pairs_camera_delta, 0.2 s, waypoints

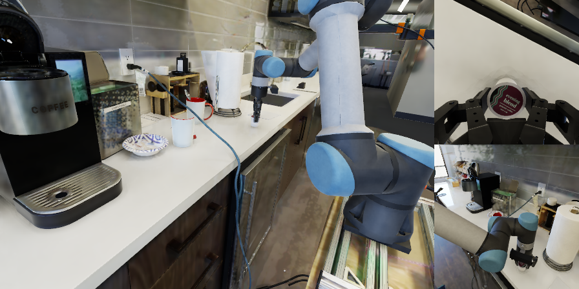R 185 -127 1133, -5 91 41, -9 41 -91, 44. Camera 378, 6 -91 -41

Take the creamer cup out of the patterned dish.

position x=+0 y=-1 z=+0 rotation rx=-0.2 ry=+0.0 rz=+0.1 grip=+18
